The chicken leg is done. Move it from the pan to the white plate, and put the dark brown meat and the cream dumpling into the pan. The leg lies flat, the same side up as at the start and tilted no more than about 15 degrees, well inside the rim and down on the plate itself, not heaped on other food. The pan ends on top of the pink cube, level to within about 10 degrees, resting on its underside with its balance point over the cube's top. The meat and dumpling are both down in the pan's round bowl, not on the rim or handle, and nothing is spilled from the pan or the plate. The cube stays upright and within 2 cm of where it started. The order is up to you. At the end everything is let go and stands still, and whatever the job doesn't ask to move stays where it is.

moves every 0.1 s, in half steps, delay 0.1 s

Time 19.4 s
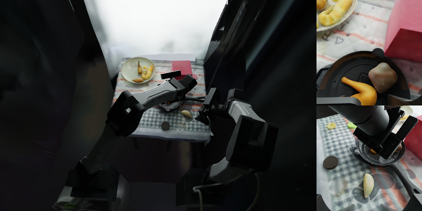C560 R555701357428558538547501588046 L523710386484577562597500525074

L497504497
L497504497
L497504497
L497504497
L497504497
L497504497
L497504497
L497504497
L497504497498498501460
L497504497500498500460
L499504496498498501460
L499504496497500499460
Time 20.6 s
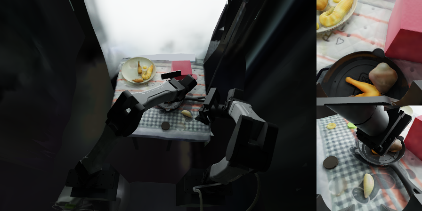C560 R555701357428558538547501588046 L523710386484576563597500525045

L501504496497500499460
L501504496497500499460
L501504496
L501504496
L501504496
L499504496
L499504496
L499504496
L509468488
L518434480
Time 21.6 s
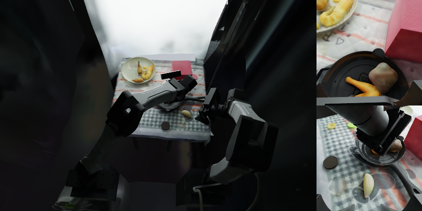C560 R555701357428558538547501588046 L522710386484576562597500525045

R481514507 L494404500501514497490
R464528513502498499500 L477380536510526488490
R448542515 L437386568513544489490
R441554509491502503500 L393390597514554491490
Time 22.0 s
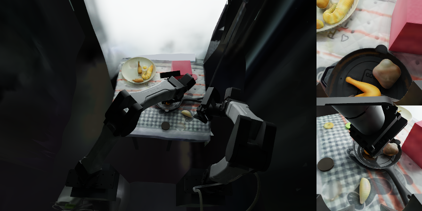C560 R551703362428557540544494589046 L517707385488580559599502517045

R452550503486506503500 L374408614514562497490
R464542496484508504500 L374430610510570505490
R481530501486508503500 L391444599508576505490
R489524506490506502500 L404444599510580503490
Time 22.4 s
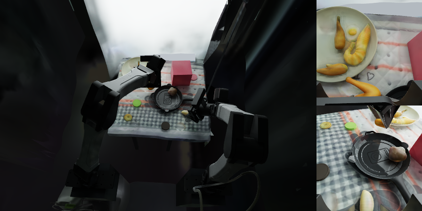C560 R545708364428557539545496589046 L493703405504580560600499494045

R494518502492504501500 L410440603513582502490
R497510503 L413438617519580499490
R498504505 L433464608519570499490
R498504505 L449492589517562500490
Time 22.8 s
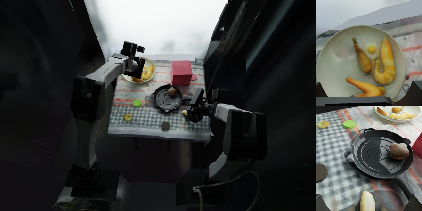C560 R544710364429558538547499589046 L473701420524580555593498463045

R498504505 L481508558515546501490
R498504505 L506506538515534501490
R498504505 L520484531517522500490
R497502503 L517474528517512500490
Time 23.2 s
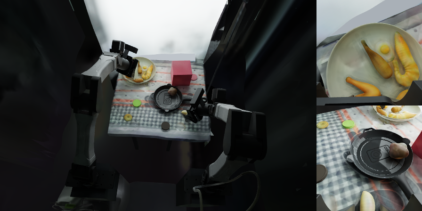C560 R544710364428558539547499588046 L469709424534580550586496448045

R499502503 L512472527515508501490
L508474523513504502490
L508476521511504502490
L507476519511504502490
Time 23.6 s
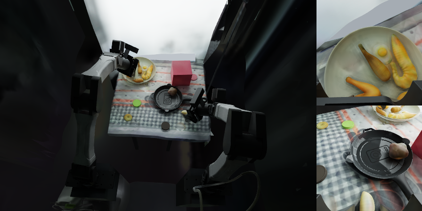C560 R544710364428558539547500588046 L469708425535578551585497447045

L507476519510502503490
L504476518510502503490
L506476517510502503490
L506476517510502503490
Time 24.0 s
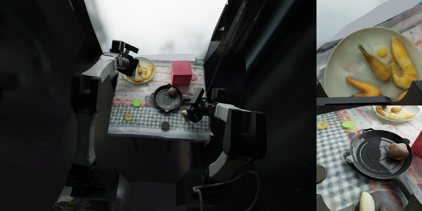C560 R544710364428558539547500588046 L469708425536578551584497446045

L506478517510500503490
L503480514507500502490
L499486509
L497492503
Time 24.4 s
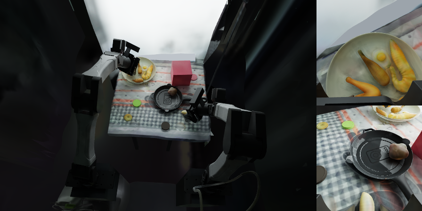C560 R544710364428558538547500588046 L471705427535576554584500445045

hold
L497502497
L497502497
L497502497
L499502496
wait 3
R500502500500500500460 L499512496498502501490
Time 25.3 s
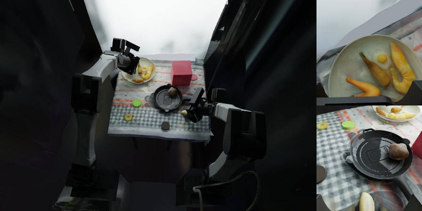C560 R544710364428558538547500588046 L470705428535576554584501445045

R500502500500500500460 L501522496497504499490
R502500499500500500469 L501526496
R504500499500500500478 L502532493497506499490
R504500499500500500478 L504532492497506499490
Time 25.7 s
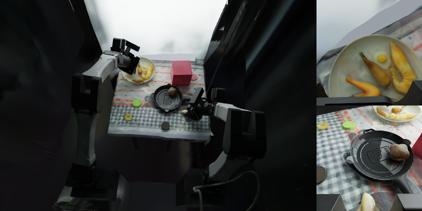C560 R543710364428558538547500589022 L470705428535575555583502445045

R504500499500500500478 L502534489493504498490
R504500499 L502532489493504498514
R504500499 L503528490493504498514
L503526490495504498513
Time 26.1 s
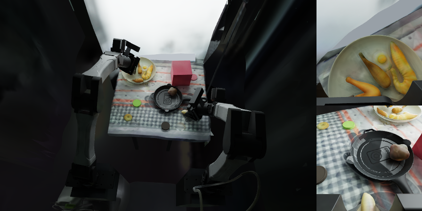C560 R543710364428558538546499589022 L471706428536576555583502444057

L503524490495502498500
L503522490
L502518493
L501514496
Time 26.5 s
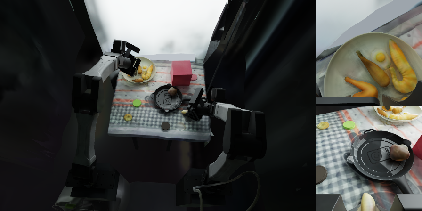C560 R543710364428558538546499589022 L471708427537576553582500443056

L499506498
hold
R502466510
R503430520
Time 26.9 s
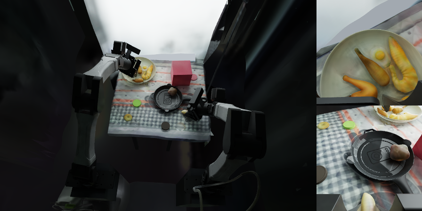C560 R543710363428559536546502589022 L471709427537577552582499443056

R471404543506498500490
R437384568517494500490
R398410571518492502490
R377446566513492506490
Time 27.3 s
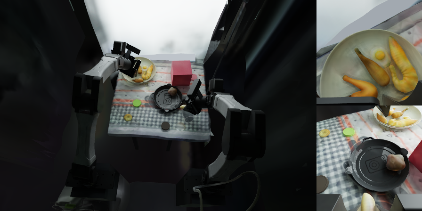C560 R536699371428560534542499591022 L471709427537577552582499443056

R395494556505496507490 L502460512
R418530545496500506490 L504424522
R451538529493502505490 L502392489506500500500
R470526524496504506490 L500374453516500496500
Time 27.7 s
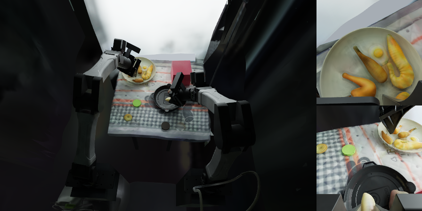C560 R521705378426560531538499593022 L471705426537579549582498443056

R480502522502504506490 L492396386513498495500
R481488518505502507490 L490400357517498494500
R481480513505500507490 L494414345517496494500
R483480513505500507490 L499432345515498495500
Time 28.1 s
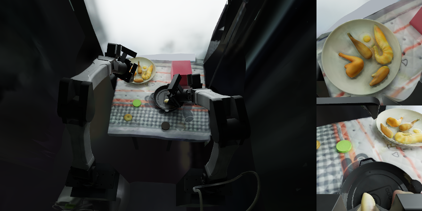C560 R521708379427560532540499592022 L468697403537577552582498443056

R484480510505498507490 L500446349513496495500
R485478512505498507490 L495454353511496496500
R484478510505498507490 L494454374513494495500
R484478510505498507490 L495454393513494495500
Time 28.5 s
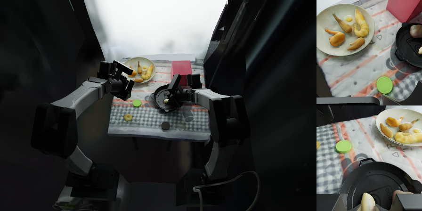C560 R521708380427560532540499592022 L467693376539575553582498443056

R486480507505498507490 L497462427511494496500
R489484504502498506490 L497470450509494497500
R492488501 L497478474506494500500
R496490501 L497482486504496501500
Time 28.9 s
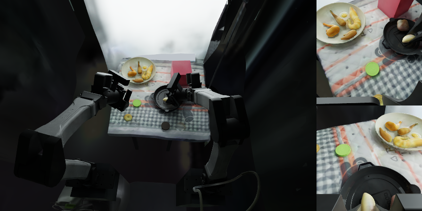C560 R519706381426558533539499592022 L467690366540572556582499443056

R497494499 L498480494504496501500
R500494500 L499480496
R500496500 L499480496
R501496502 L499480496
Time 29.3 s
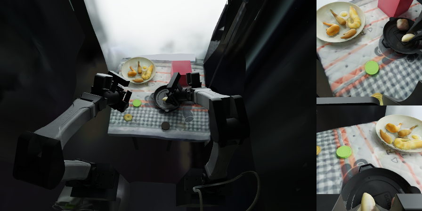C560 R519706381425558532539499592022 L467690366539572557583499444056

L499482498
L500488500
L500496500
hold
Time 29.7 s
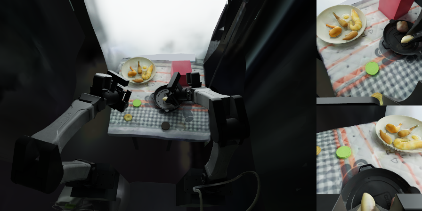C560 R519706381425558532539499592022 L467688366539571558583500445056

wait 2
R501508496
R499518492
R497524492
R497532486
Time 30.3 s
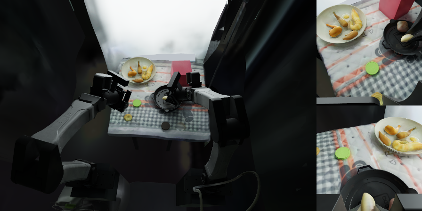C560 R518705383425556534539496592022 L467688366539571558584500445056

R501536480491500499490
R504538477489502498490
R504540477489502498515
R504540477489502498515
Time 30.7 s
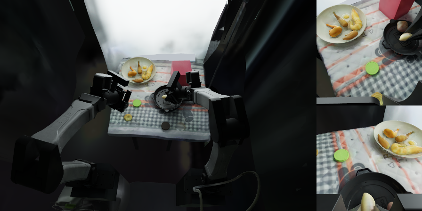C560 R518704383424555535539495592022 L467688366539571558584500445056

R504540477489502498514
R504540477489500498500
R505536479489500498500
R503528484492500496500
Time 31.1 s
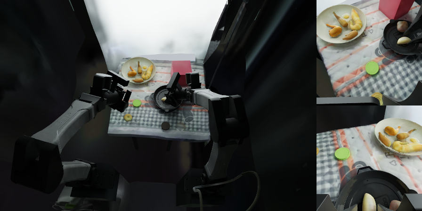C560 R518707381425557533539498592037 L467688366539571558584500445056

R503514490
R501506497
R500462517
R496420536
